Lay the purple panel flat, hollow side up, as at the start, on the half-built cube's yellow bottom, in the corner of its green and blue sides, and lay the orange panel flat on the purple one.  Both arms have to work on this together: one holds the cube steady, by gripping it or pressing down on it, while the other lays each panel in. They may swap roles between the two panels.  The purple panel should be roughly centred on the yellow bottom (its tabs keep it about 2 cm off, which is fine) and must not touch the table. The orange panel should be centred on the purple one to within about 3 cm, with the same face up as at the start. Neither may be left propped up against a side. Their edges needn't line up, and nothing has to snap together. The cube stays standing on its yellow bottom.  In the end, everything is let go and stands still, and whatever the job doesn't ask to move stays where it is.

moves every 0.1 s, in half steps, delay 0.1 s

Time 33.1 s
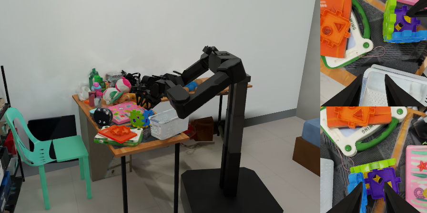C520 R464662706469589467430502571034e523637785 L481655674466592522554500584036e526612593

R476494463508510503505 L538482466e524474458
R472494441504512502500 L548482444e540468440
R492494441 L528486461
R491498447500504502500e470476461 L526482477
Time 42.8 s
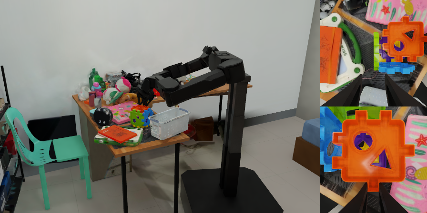C520 R470675736475589463417500555017e534617811 L465655696465591523555500583036e513604616

R500538504 L483530524
R498526498 L488532519
R497520494 L493530513
R497518494e499518490 L497530510
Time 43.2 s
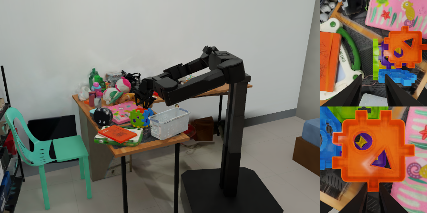C520 R471680738475590464417500556017e534619811 L462657700464591523555501583036e512605620

R498518496e501518492 L499530508
R497514494 L499532506
R490508495 L499532506
R490506495 L501528506
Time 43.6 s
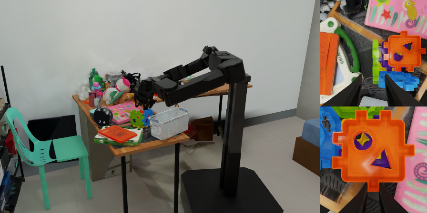C520 R472684737476590464417500556017e534621810 L461660700465591523555500583036e511606621

R492504495 L503522506
R494500495 L505518507
R494500495 L503514506
R492498495 L503514506
